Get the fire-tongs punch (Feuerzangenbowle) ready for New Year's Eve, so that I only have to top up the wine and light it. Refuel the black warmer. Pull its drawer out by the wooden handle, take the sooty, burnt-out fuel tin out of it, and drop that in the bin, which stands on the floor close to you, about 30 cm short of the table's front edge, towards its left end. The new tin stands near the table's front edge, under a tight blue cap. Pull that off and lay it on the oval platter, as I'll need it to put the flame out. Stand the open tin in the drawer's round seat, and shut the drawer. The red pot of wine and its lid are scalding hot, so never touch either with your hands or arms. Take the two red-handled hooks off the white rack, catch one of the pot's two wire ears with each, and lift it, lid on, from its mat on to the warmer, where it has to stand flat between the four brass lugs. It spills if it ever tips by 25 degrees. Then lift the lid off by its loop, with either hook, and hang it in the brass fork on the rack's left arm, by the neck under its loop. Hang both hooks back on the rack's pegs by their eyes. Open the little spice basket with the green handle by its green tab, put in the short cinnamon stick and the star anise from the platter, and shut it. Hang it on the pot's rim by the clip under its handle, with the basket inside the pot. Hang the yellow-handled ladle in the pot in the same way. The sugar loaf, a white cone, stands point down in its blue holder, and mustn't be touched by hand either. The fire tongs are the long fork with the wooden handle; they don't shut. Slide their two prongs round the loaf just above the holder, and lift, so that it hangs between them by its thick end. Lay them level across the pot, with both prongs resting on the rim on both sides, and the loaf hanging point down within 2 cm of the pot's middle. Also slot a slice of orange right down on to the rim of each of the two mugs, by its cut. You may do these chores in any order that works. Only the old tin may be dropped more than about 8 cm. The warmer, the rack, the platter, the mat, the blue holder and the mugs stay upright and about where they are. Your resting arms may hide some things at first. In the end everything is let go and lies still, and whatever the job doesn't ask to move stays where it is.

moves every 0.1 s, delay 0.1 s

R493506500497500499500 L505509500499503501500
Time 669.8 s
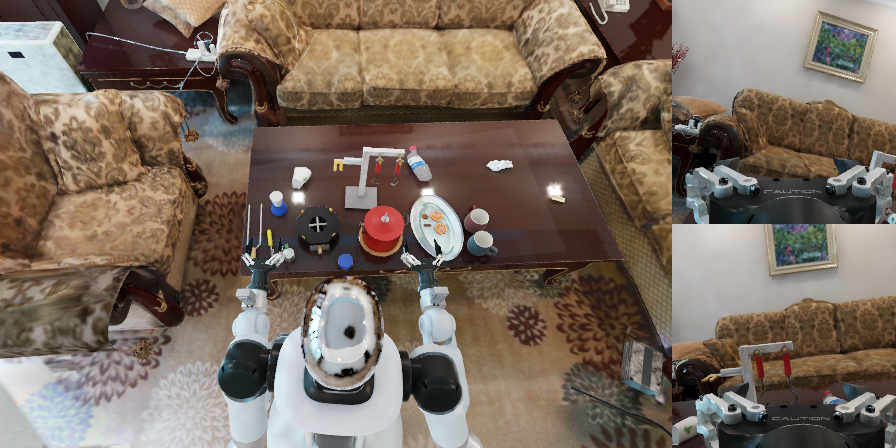C561 R567767385495504600599512505102e580776220 L444762383507496600597476492101e444776219

R487512500494500499500 L511518501499506502500
R470522500489499499490 L521538502498513505486e450492500
R459533500485499498490 L530553502497518507486e432491506
R450536500483498498487 L534565502495521508482
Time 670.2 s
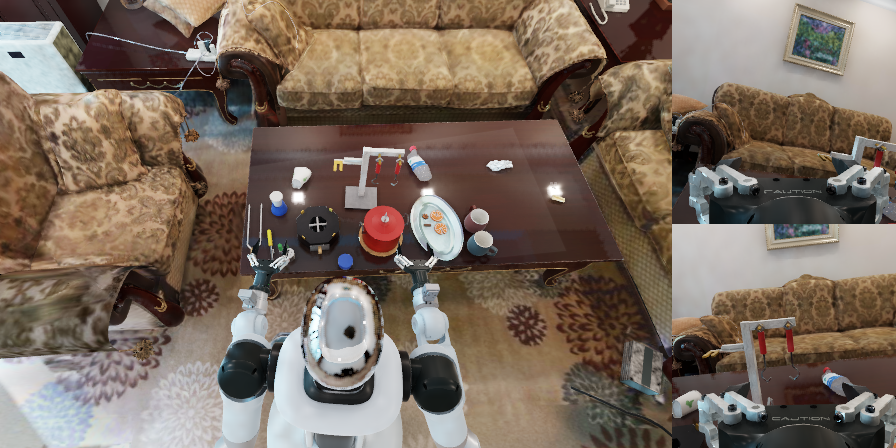C561 R560777385495518598599510503097e580778223 L450771383520497598596480480094e434775220

R448537501482498497492e497520534 L535565502495521507490
R447535502482498497495e494523542 L534564503495520508494
R446537502482497497500 L534565502495520508500e465507534
R446539502482498498500 L536563502496521508500e468509540
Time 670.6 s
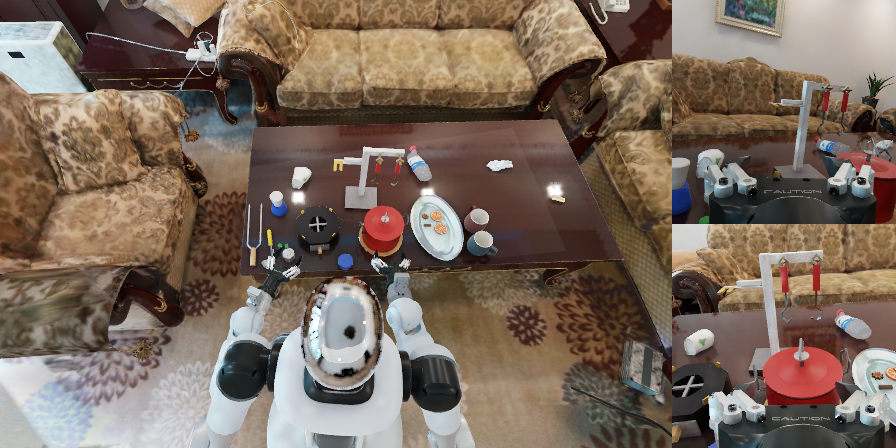C561 R541794384496545589600508501087e579785238 L465795383548506587587489452080e416776229

R449540502482496495500 L538562501496522508500
R449539503482495495500e518500595 L542558501497523507500
R450538505482496495500e495500587 L545556501498524507500
R458533506485497495500 L541550501498522506500
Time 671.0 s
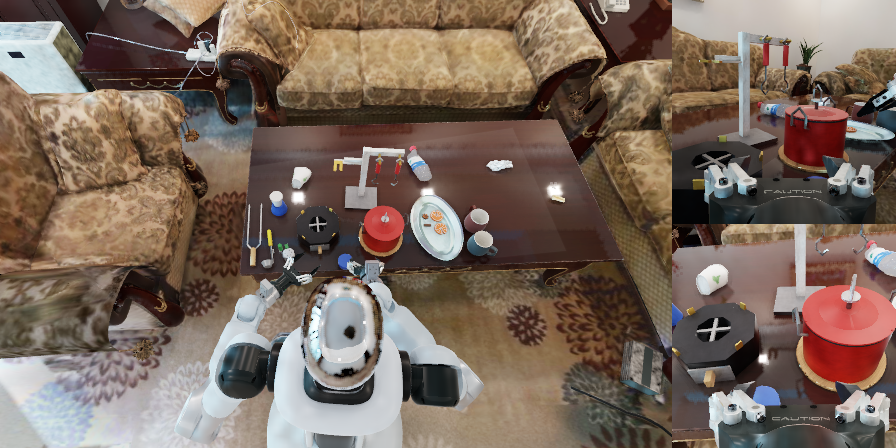C561 R520813383495569572600505503087e590787270 L482818383573515567568496427080e407781248

R462529505487498497500 L537545500498519505500
R474521503490499498500e485498537 L525532500499513503500
R484512504494499499500e495494530 L516521499499508502500
R494504504 L507511499499504501500
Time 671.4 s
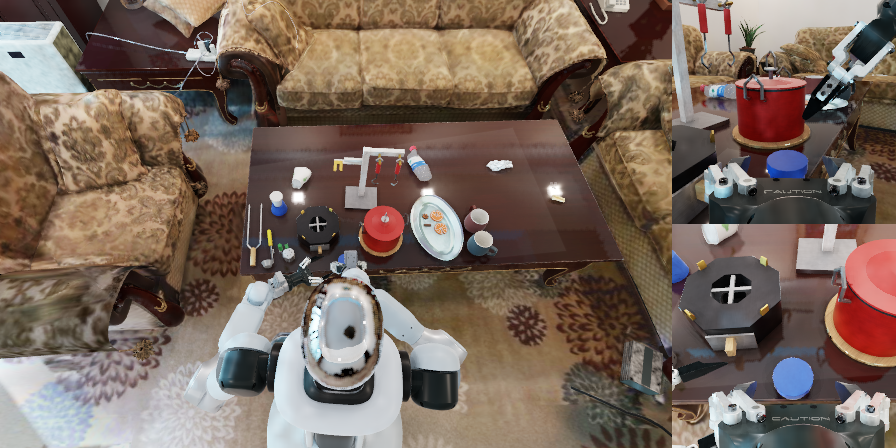C561 R507824384495581558600502505087e584787289 L495832383586520547549499413080e408785265

R498501502 L503503500
hold
hold
hold
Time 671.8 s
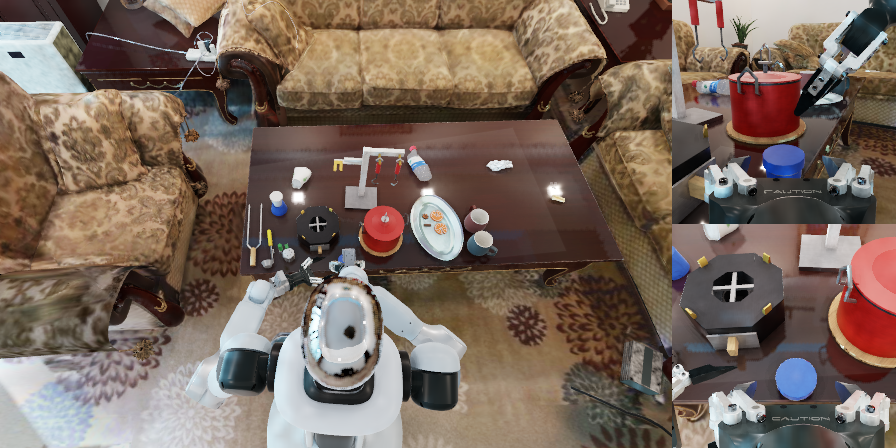C561 R506824384496582557600502505087e584786292 L496834383587521545547498412080e408786267

hold
R500508504 L504507502
R500516507 L507514504
R502526511e512490515 L513527508
R503532514e515486521 L517536511
R507532516 L520534512
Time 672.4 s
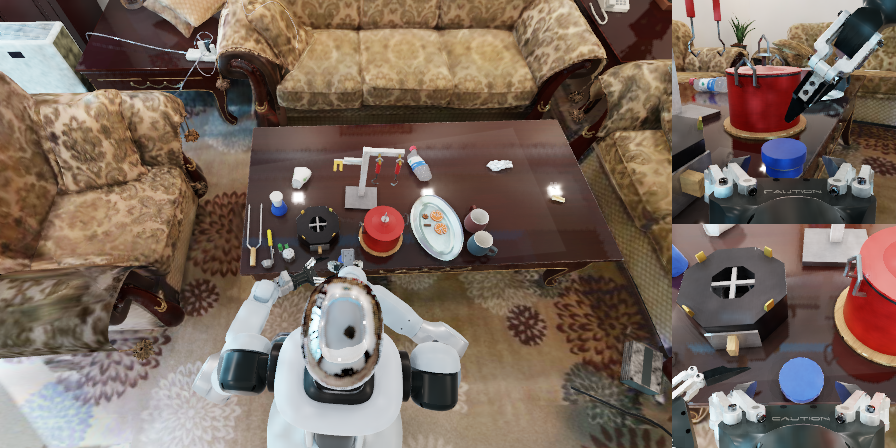C561 R505831388494582557600503505087e585785295 L500841385587520545546499411080e413788271

R505531514 L519529512
R504527510e505492514 L519517512
R502523508e505490516 L519510512
R504516508 L516505510
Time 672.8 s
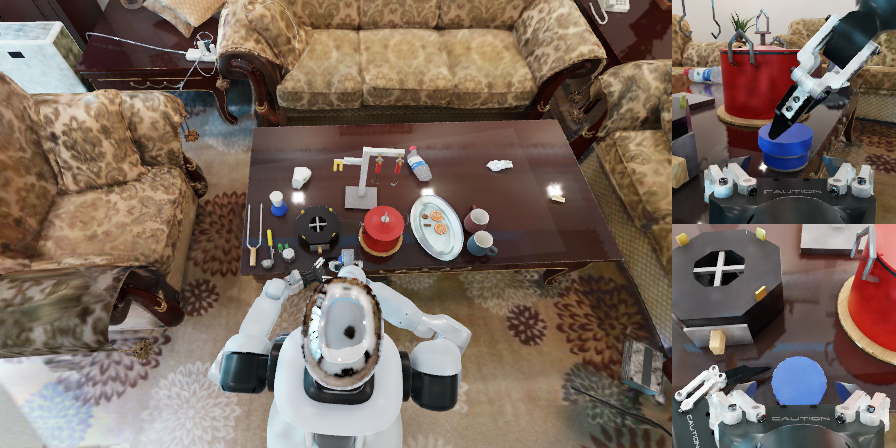C561 R506843392495582557600503505087e588782300 L508850390587521545546498411080e421792278

R503514505 L513503508
R502508502500500499460 L506503503499500501460
R500503500500500499460e502496506 L502502501499500501460
R499500501500500500460e502496506 L499501500500499500460
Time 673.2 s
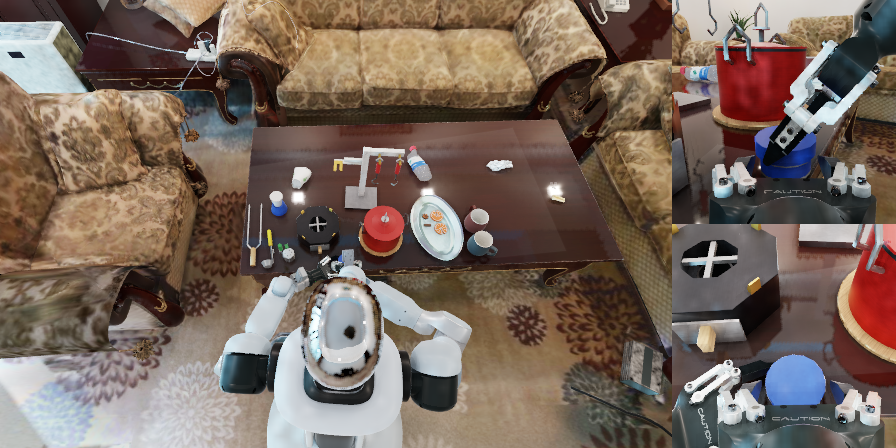C561 R507847394496582557600502505070e588780302 L513851392587521545546498411062e424793281

R500500501500500500460 L500500500500500500460
R500500500500500500460 L500500499500500500460e496499501
R501500500500500500460 L501500499500500500460
hold
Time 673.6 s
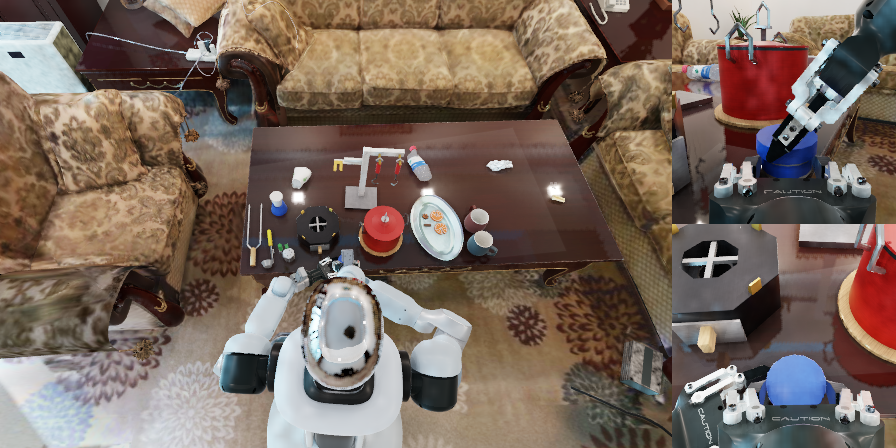C561 R506847394496582557600501505064e589780304 L513851393586521546547498412055e424792282

hold
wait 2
R500494500
R500489500
R499475501
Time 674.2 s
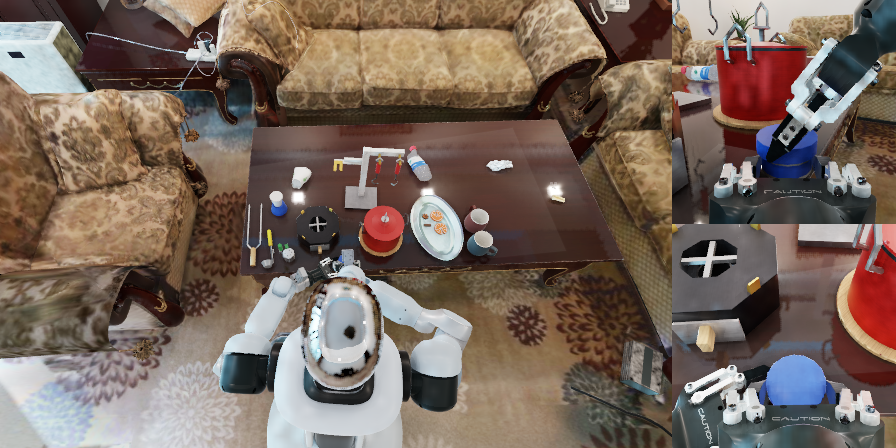C561 R507847394497582557600501504064e589779304 L513851392587521545547498412055e423792282

R498465502e508489514 L498501501
R498474503e507489513 L498500502
R500489504 L498500502
L498500502
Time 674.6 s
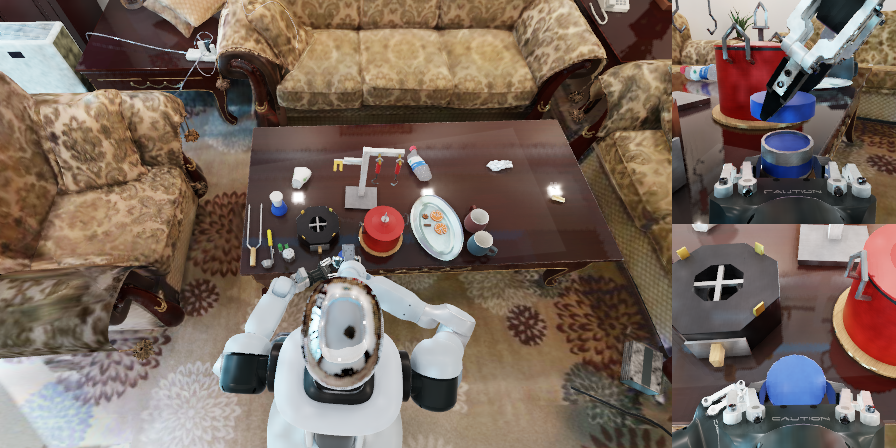C561 R507837394496582557600502504064e591777307 L513851392587521545547498412055e423792282

L499499501
L499499501
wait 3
R516490500500501500490 L500500500500500500521
R531481500500502500490 L500500500500500500521
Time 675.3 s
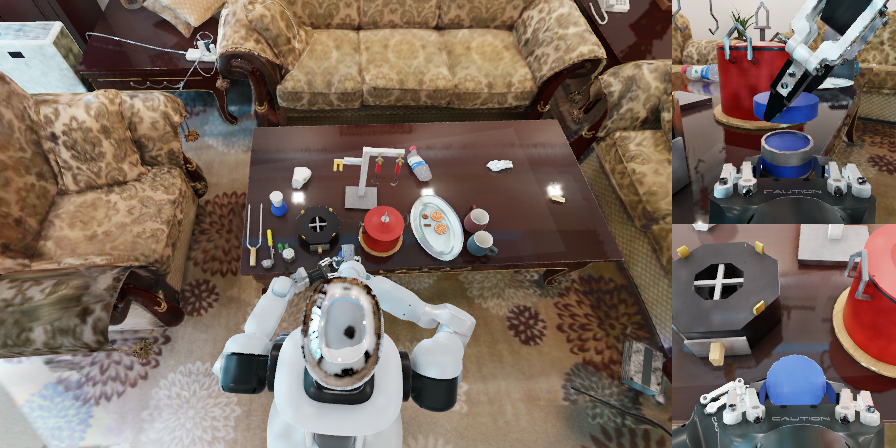C561 R507837394496582557600502504064e593776307 L513851392586521545547498412055e423792282

R552480503501504500490 L500500500500500500519
R561486502501504500490e548471486 L500500500500500500507
R568491500500505500490e551466483
R568490501500504499490 Le494498504
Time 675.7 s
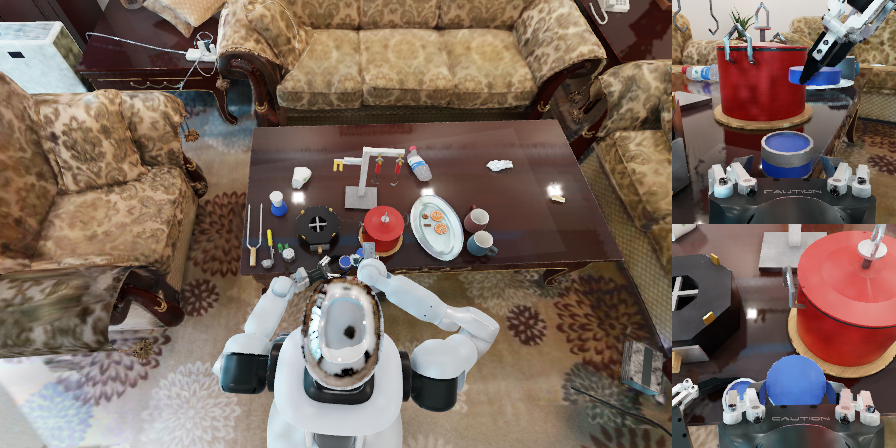C561 R528831394499582557600502499064e607768301 L513851393586521546547498412075e423792281

R568493502500504500490 L497493498e489496499
R568497501500505500490 L494486495
R568504504500506499490 L491478493
R565508509500506499490 L488474493
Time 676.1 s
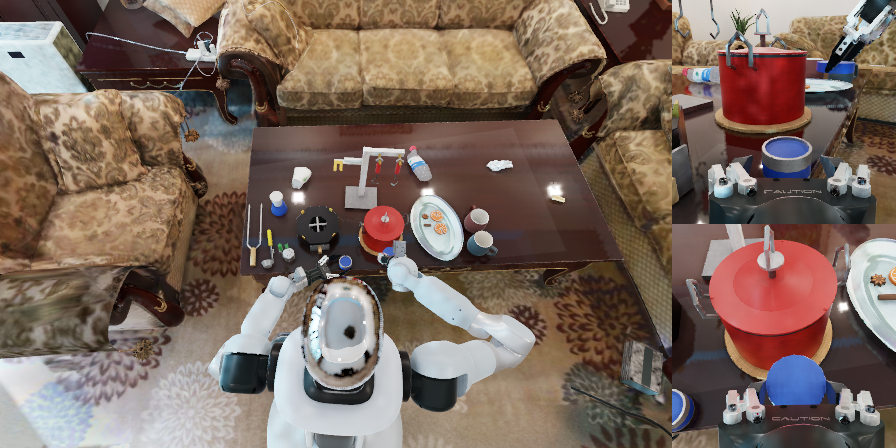C561 R554829394502582557600502493064e622755292 L511847391586521545547498412075e419791280

R565513518500507499490 L487475495496497502495
R564515526500508499490 L487478498493494503495
R562516530500508499490 L487480501489490505479
R563515532501508499490 L486486503485486508481
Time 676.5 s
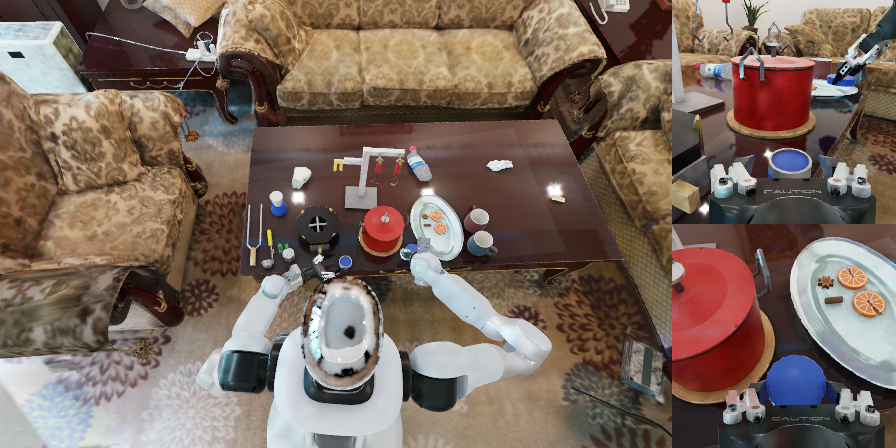C561 R578835402507582556599502485064e627749288 L505840390582530549553492416069e413789273

R563515531501508499490 L488486504484484508474
R562516531500508499490 L489487505483483508483
R554516529500507500490 L490489506483481508490
R549516526500506500490 L490489508484480508500
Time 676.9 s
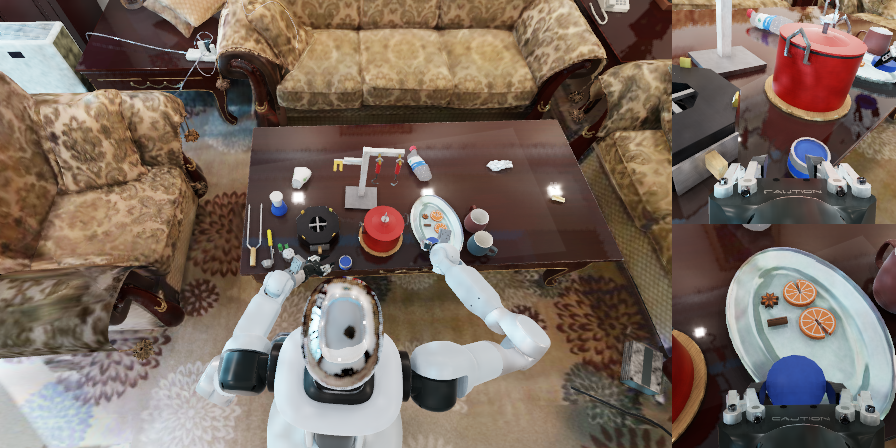C561 R602841414513582556597501475064e626749291 L497838392562555556574482436041e413788270

R533519516500504500490 L490491507486479508500e440468563
R519521509 L480503502482477513500e442462578
R505521503e495501509 L480509495479474514500e477477568
R501517501e497500508 L476509496479471516500e508493558
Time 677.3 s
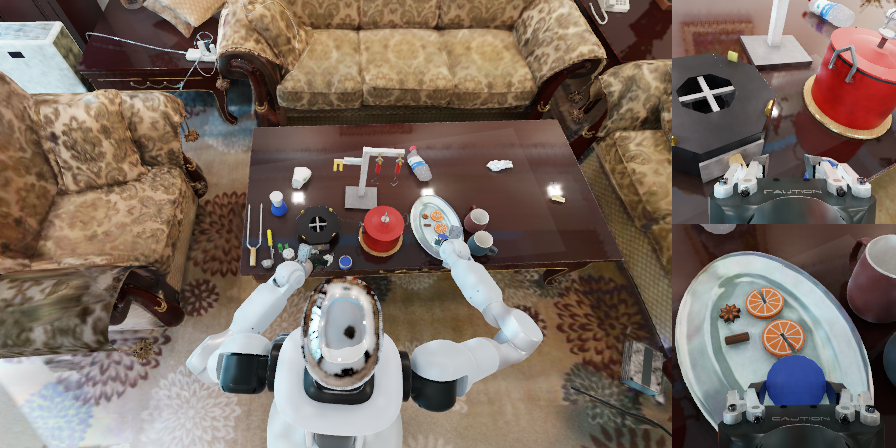C561 R614848420516582555596502470064e624751295 L494833398542567561590479461040e406784285

R500508501500500499514 L477507497480470516500e533507547
R499503500500500500513 L482503498483470515500e549513541
R499500501500500500511 L488501499487477511500e541509534
L496501500492486506500e525501527
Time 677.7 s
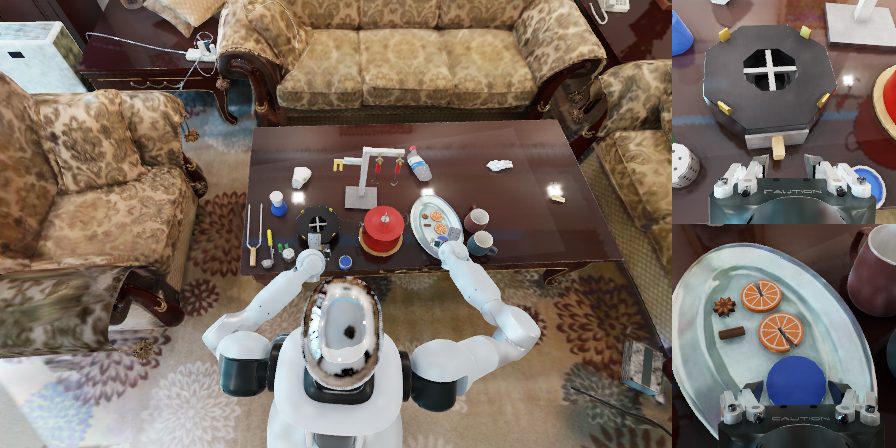C561 R615851420516582555595501470074e623751297 L486834399506584554600492501040e414785301

L497503500496493503500
L500504498
L501503497
L500502498
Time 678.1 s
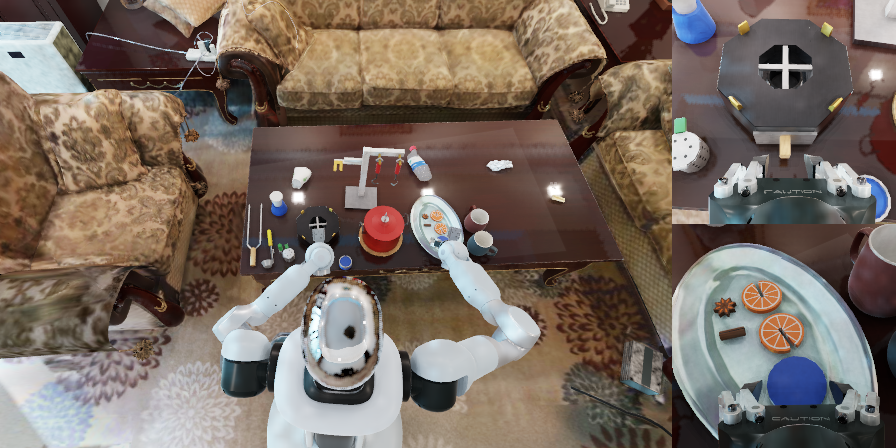C561 R614851420516582555595501470075e623751297 L485834400498587550599496511040e420785306

L500502498
hold
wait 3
L499512506
L498523512
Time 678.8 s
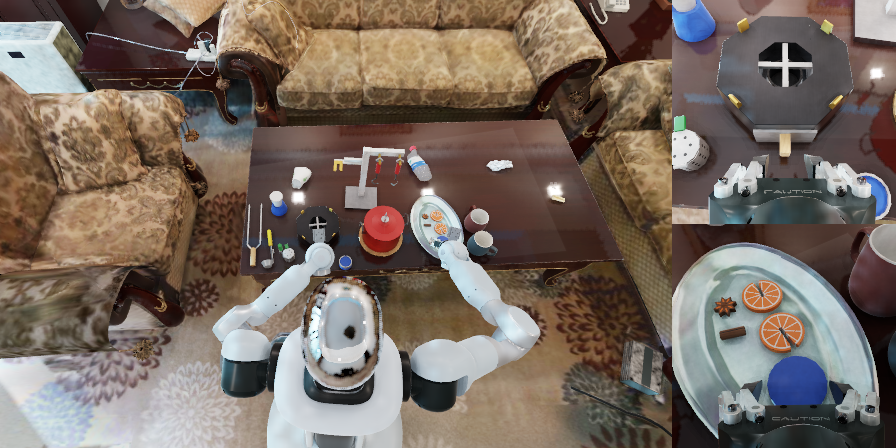C561 R614852420516582555595501470075e623751297 L485835400498587550599496510040e420785307

L497525511e491490515
L498519509e488487518
L496513507
L498512504
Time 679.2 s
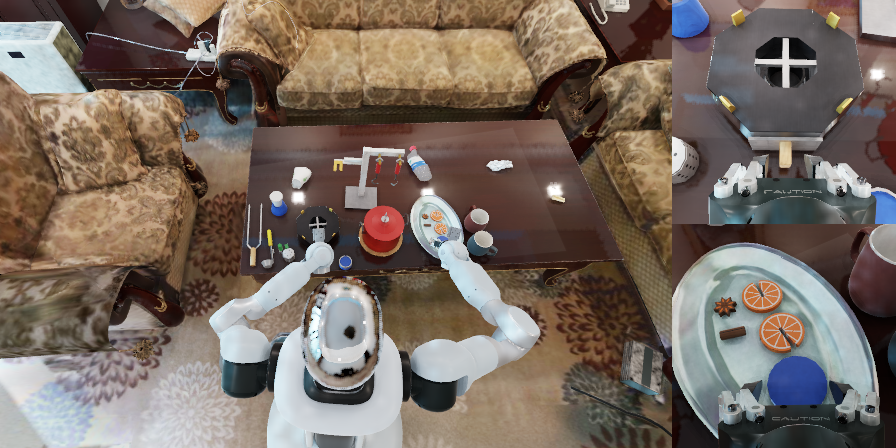C561 R614851420516582555595501470075e623751297 L485843404498587550599496511040e417782311

L500506502500500501460e496493509
L501502501500500501460e496494508
L500500500500501501471
L500501500500501500487
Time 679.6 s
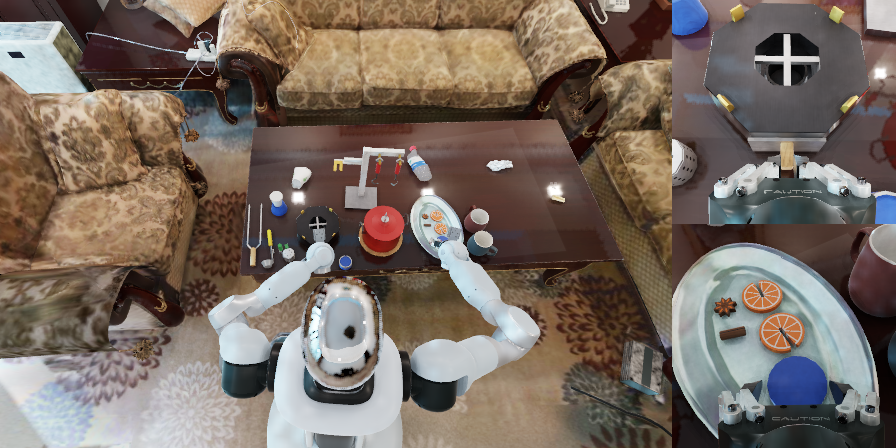C561 R614851420516582555595501470075e623751297 L485845405497587550599497511014e416780314

L500501500500500500487
L500501500500500500486
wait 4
L502501490
L503501480
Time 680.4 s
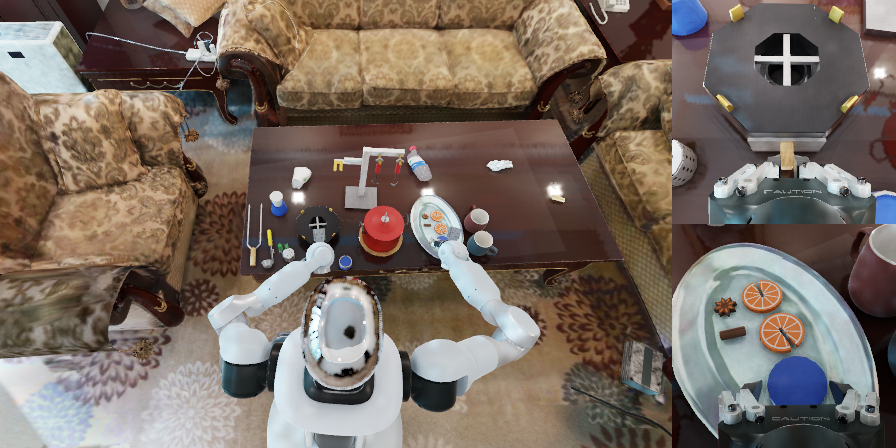C561 R614851420516582555595501470075e623751297 L485845405497587550599497511014e416780313

L504501467
L505501460e485499487
L506501456e484498486
L506501456
